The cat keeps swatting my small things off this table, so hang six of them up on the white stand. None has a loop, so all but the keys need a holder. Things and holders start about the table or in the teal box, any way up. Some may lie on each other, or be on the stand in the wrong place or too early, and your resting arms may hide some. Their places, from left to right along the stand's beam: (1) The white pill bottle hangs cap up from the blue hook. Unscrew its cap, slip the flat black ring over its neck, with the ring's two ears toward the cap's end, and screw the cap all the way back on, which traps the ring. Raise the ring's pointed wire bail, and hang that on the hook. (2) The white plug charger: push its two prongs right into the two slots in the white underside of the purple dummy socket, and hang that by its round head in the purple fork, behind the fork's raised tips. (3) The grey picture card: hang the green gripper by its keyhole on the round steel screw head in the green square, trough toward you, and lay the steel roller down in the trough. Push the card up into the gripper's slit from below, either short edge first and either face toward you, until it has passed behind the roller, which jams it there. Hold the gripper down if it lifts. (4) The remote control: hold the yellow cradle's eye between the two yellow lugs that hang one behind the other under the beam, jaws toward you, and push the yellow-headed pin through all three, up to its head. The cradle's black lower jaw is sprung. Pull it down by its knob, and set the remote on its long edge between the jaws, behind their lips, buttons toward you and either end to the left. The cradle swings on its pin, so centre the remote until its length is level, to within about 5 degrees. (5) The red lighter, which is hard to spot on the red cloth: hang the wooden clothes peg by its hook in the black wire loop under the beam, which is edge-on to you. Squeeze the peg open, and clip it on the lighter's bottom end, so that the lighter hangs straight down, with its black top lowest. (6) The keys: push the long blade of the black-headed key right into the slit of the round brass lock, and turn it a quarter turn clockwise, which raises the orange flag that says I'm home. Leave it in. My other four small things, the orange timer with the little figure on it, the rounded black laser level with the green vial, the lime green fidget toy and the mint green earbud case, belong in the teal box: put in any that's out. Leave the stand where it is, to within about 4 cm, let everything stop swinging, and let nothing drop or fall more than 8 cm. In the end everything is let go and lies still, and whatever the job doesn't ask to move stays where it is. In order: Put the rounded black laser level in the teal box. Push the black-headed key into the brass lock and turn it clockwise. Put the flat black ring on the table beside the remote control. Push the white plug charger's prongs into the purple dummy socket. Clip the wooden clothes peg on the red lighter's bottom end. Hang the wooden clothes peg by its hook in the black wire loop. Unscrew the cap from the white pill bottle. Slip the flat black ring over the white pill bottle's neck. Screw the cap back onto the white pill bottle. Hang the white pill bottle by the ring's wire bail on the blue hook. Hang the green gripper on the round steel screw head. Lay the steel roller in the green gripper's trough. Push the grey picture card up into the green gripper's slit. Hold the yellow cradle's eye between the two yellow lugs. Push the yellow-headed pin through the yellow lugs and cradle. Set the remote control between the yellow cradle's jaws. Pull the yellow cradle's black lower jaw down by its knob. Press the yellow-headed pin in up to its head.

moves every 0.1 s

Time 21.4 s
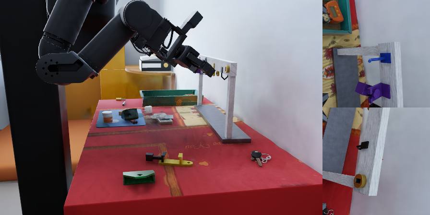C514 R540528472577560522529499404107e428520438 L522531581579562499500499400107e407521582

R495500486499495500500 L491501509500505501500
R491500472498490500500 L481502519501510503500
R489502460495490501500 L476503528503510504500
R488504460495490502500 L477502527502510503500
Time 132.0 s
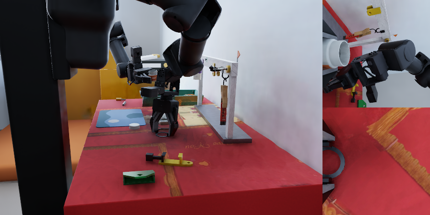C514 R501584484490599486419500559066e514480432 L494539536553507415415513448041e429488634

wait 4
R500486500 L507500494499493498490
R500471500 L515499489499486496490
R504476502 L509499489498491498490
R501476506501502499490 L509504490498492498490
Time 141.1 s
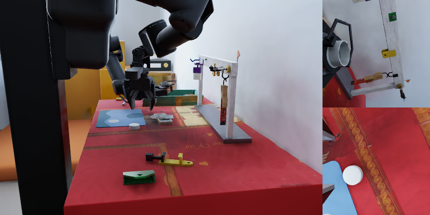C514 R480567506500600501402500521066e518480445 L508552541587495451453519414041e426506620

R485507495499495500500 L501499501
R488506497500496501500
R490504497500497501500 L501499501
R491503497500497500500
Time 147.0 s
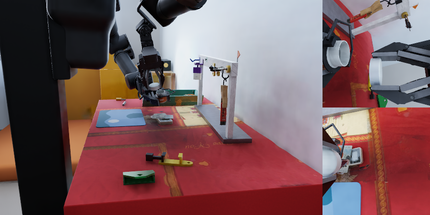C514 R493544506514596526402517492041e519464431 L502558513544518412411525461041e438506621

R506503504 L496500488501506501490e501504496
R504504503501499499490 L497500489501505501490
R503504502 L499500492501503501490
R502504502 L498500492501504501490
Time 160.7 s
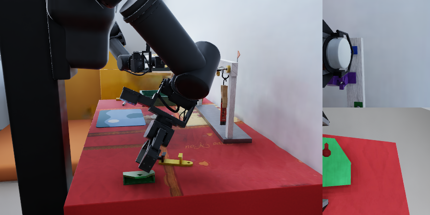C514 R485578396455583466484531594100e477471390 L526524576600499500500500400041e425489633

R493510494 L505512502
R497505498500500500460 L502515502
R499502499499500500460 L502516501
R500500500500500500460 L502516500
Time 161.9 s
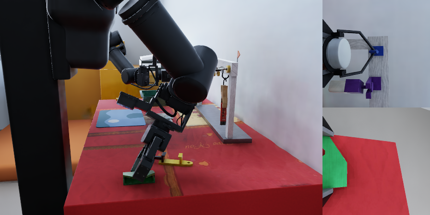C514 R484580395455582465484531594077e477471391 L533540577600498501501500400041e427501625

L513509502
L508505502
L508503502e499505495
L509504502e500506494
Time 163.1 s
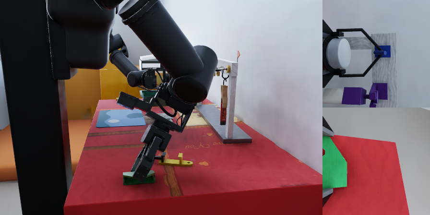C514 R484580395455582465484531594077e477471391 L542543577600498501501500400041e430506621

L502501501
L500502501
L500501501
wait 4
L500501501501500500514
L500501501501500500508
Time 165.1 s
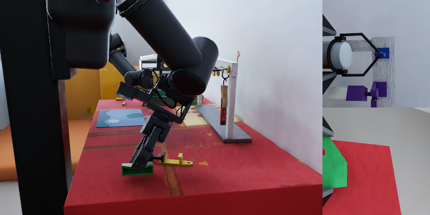C514 R484573396455582465484531594077e476468389 L537543578600497501501500400057e428505622

R501482512500504503490 L479504497501501501500
R495477521500507507490 L473501496502502499500
R498482518500505505490 L475503496
R494488520500506506490 L477504492504505498500
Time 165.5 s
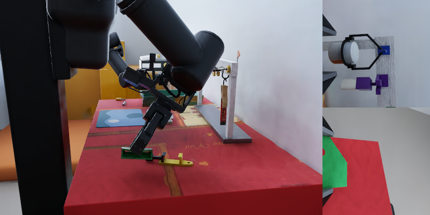C514 R482565403445578469489531595077e476467389 L528543576600495498498503400057e424503623

R489489528500510509490 L475503487508509495500
R491492525500508507490 L479507491507508497500
R492492525500507507490 L481506491507508497511
R490490530500509510490 L478504487509510495511
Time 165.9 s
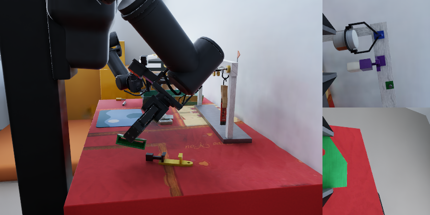C514 R477561414432569477498530595077e477469390 L520543571598489484486515402063e423502624

R491493526500508508490 L481505490508508496507
R492493526500508508490 L481505490508508496508e493499500
R491490531500509510490 L478504488509509495507e493498500
R493493526500507508490 L482505492507507497505
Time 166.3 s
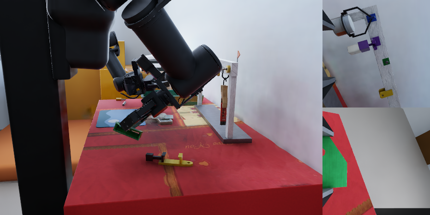C514 R473558425422561485506531595077e478472391 L513545566595485471476527407072e421501624

R493493525500508508490 L483504491507508496508
R492491531500510510490 L479503488509510494507
R494493525500507508490 L483503492507507496505
R495494526500507508490 L483503492507507496507
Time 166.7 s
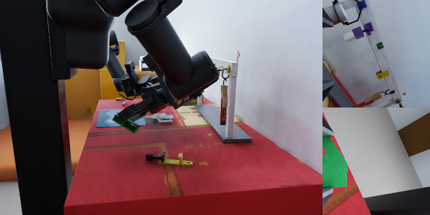C514 R471555437413549496515533593077e480475393 L505546561588482457466539414081e421500625

R495492532500510510490 L478503488509510495507
R496493526500507508490e511503507 L483503491507508496505
R498493525500507509490e512503507 L483503491507507496508
R501492531499509510490 L479503488509509494506
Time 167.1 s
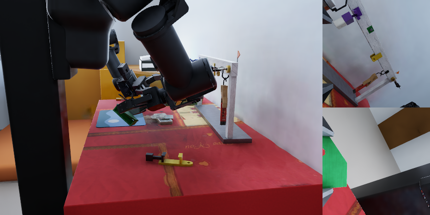C514 R469552449407536508522536591077e484477396 L497547556580482444459552425090e421498627

R501495526500507507490 L483502491507508495500
R501494526500508507490 L484502491507508496507
R501493532499510510490 L480502488509510494507
R501495526500508508490 L483501490507508495505
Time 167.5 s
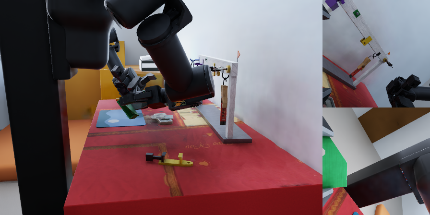C514 R469549461405525519528540587077e486481399 L489548552571483432455563437098e421496628

R502495527500508508490 L496498486504505497500
R504493532500510510490 L504497479504504498500
R503495527500507508490e510505510 L505496481502503498500
R504496526500508508490e510505510 L503497491
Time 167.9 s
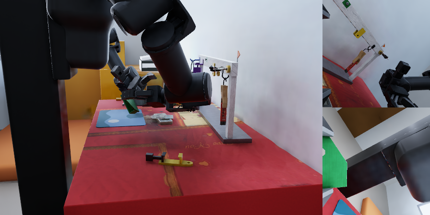C514 R470547473406512532534544583077e489484403 L490547545567484427453567443098e421497628

R506494532499509509490 L501499498
R505495527499507508490
R506495527500508508490
R508495532500510509490
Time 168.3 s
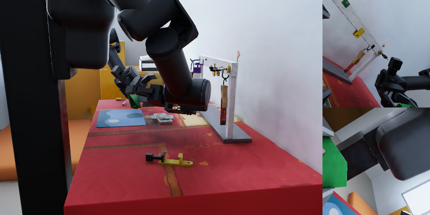C514 R472545485410500544538550578077e491487407 L490547545567484427453567443098e421497628

R507496527500508508490
R508496527500508508490
R511496532500509509490
R509496529500508508490
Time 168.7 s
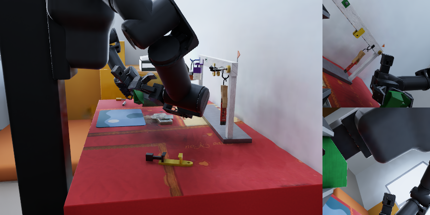C514 R476543497417489554541555573077e492492411 L490547545567484427453567443098e421497628

R510496528500508508490
R512496531500509509490
R511496529500508508490
R512497529500508508490
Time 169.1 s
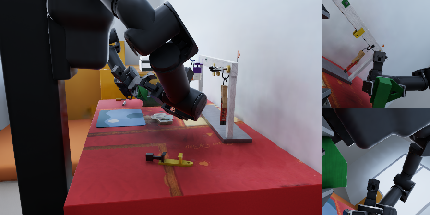C514 R480542509426480564542561567077e493496416 L490547545567484427453567443098e421497628

R515497532500509509490
R514497530500508509490
R515497529500508509490
R516497530500509508490e494514514
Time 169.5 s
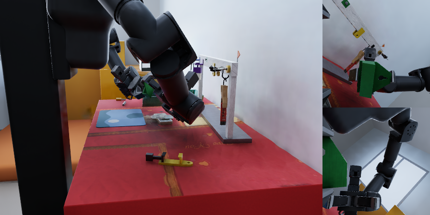C514 R486541522438471573542567562077e493501422 L490547545567484427453567443098e421497628

R514497528500508507490e494514513
R509497517500505505490
R508498514500504504490
R510498515500505504490
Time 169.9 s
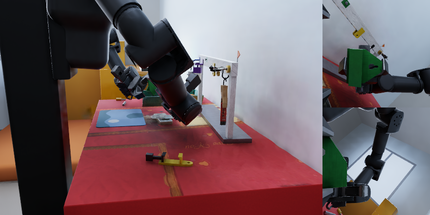C514 R490540530447467578541570558077e492504426 L490547545567484427453567443098e421497628

R508498514501504504490
R506498511501503503490
R505499510500503503490
R505498508500502502490
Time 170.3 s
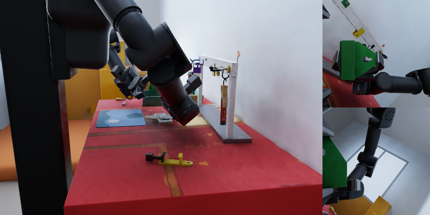C514 R492540534452465580540572556077e491506429 L490547545567484427453567443098e421497628

R505498506500502502490
R505498506
R504499506500502501490
R504498506500502502490
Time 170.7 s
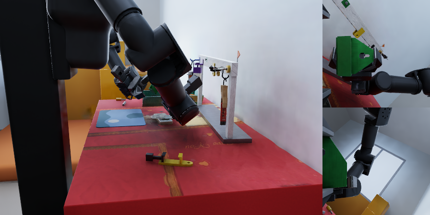C514 R493540536454464581540573555077e491507430 L490547545567484427453567443098e421497628

R503498505
R502499503
R502499501
R502499500
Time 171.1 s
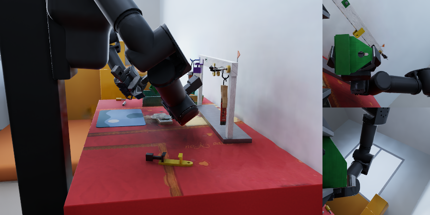C514 R494540537455464582540574555077e491507430 L490547545567484427453567443098e421497628

R502498500
R502498500
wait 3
L506499492
L511497486
L511496487
L509497490
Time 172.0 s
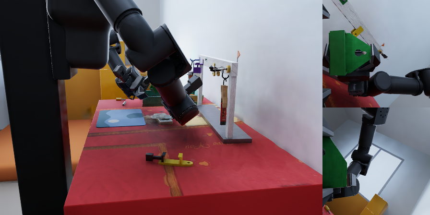C514 R494539537455463582540574555077e491507430 L493547541567485427453567443098e422499627

L508498491500500499500
L507497492
L506498493
L505498494
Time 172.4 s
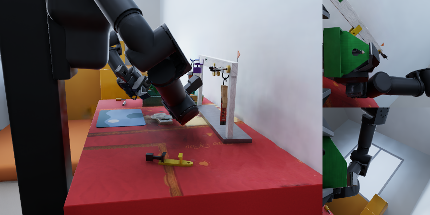C514 R494539537455463582540574555077e491507430 L496546538566484427454568443098e423501625

L505499495
L505499495
L505499495
L504499495
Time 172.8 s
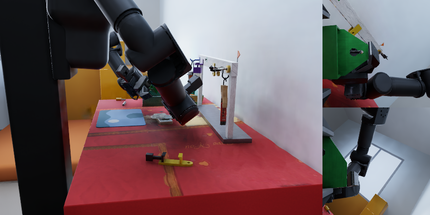C514 R494539537455463582540574555077e491507430 L497546536566484427454568443098e424502624

L502499497500501500460
L501499499500501500460
L501500500500500501460
L500501500500500501460
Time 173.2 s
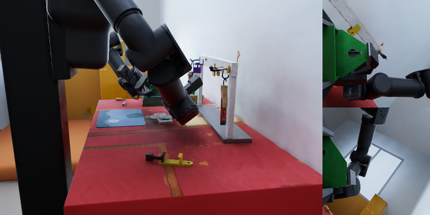C514 R494539537455463582540574555077e491507430 L498545536566484427453568443076e424502624

L499501500500500500460
L499501500500500500460
hold
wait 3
R500500500500500500517
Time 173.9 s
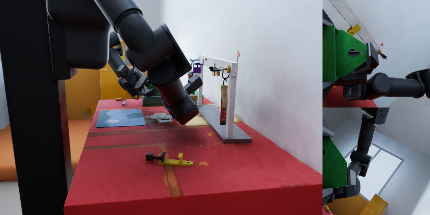C514 R494539537455463582540574555077e491507430 L498545536566484427453568443076e424502624

R500500500500500500517
R500500500500500500515
R500501500500500500505
hold
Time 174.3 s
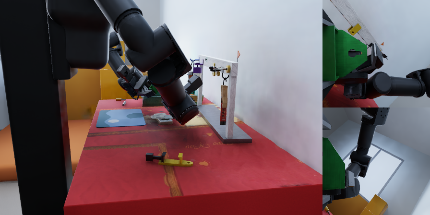C514 R494539537455463581540573555093e491507430 L498546536566484426453568444076e424502624

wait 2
R505505491
R510509482
R513511475
R513510473
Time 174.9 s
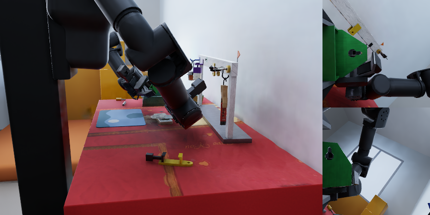C514 R497542530455462581539573556093e491506428 L498546536566484426453568444076e424502624

R510507469 L508496501496496501490
R508503466 L516493502493492502490
R505502473 L514496502494493502490
R504501473e492496485 L516495503493493502490
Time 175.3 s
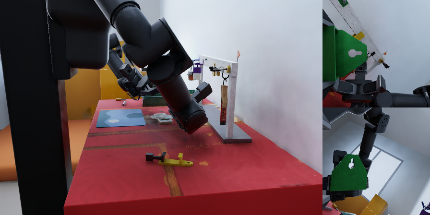C514 R500543518455463581540573556093e490503423 L503543536573480434457561434076e424504622

R504500468e491495483 L520493504491491503490
R504502472 L517494503493492502490
R501502487 L519494504492491502490
R499501497 L524492505489488503490
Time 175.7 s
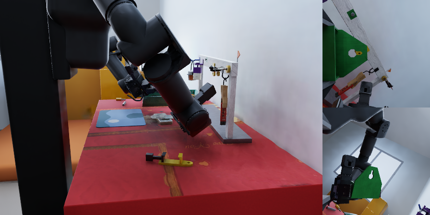C514 R502543510455463581540573555093e488502419 L511540538581475447464550421076e424508617

R499501499 L527491504488487504490
R499501499 L526491504488487504490
R499502499 L526489504487487503490
R499502499 L526489504487487503490
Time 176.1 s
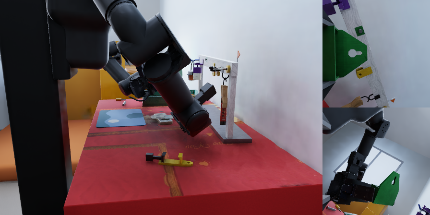C514 R502543509455463581540573555093e488502418 L522536539591472469478532408076e424514610

R498501500 L527489504488488504490
R498501500 L527488504488488504490
R498501500 L525488504489488502490
R499501499 L520490503491490502490e501511478
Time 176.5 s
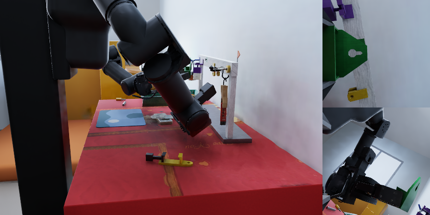C514 R502543510455463581540573555093e488502418 L533532541596474489493515401076e425519602

R499502499 L517493504493492502490e500509481
R499502499 L509496503496495501490
R498501500 L507497502497496501490
R498501500 L508498502496496501490
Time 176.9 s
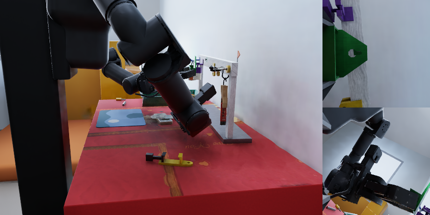C514 R502543510455463581540573555093e488502419 L537530541597475498500507400076e425521597

R498501500 L509496502496496501490
R499501499 L508497503497496501490
R499501499 L507497503498497500490
R499502499 L506497502498497500490
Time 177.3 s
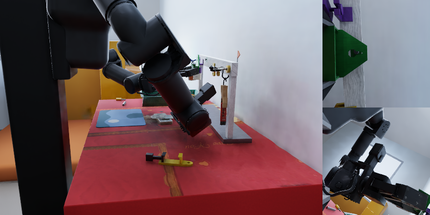C514 R502543510455463581540573555093e488502419 L539529542597477504505503400076e426522594

R499502499 L507498503498497501490
R499501500 L506498502498497501490
R498501500 L504497502
R498501500 L502499501
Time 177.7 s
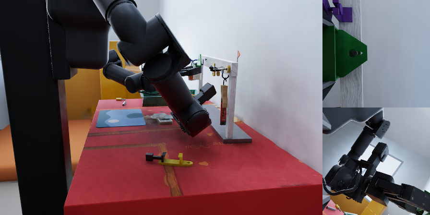C514 R502543509455463581540573555093e488502418 L541528542597478507507500400076e427523592

R498501500
R498501500
R498501500
R499501499
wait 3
L502500500
L505500500
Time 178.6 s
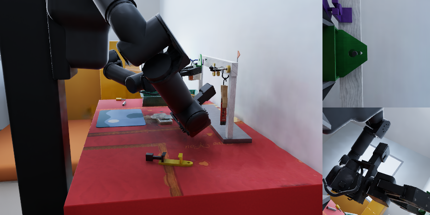C514 R501543509455463581540573555093e488502418 L542528542597478508508500400076e427523592

L506499500
L504500500
L504500499
L505500499500501500490
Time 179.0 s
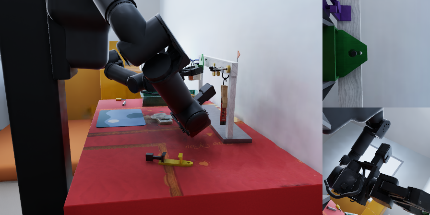C514 R501543509455463581540573555093e488502418 L544528542597478508508501400076e429523591

L506500500
L504500500
L504500500
L505500500
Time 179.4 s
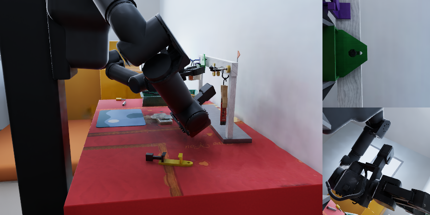C514 R501543509455463581540573555093e488502418 L546528542597477507507501400076e430524591

L505500500
L505499499
L506500500
L505500500
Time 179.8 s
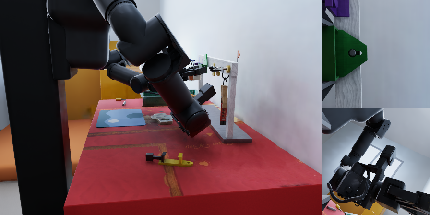C514 R501543509455463581540573555093e488502418 L548528542597477507507501400076e431524590

L503502500
L502504499
L501504500
L501505499
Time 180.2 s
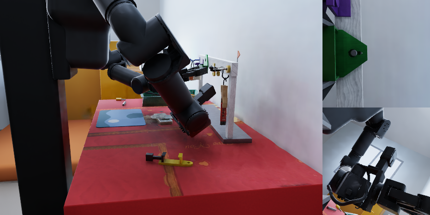C514 R501543509455463581540573555093e488502418 L548529543597477507508500400076e432524590

L500507499
L500507499
L500505499
L500502499
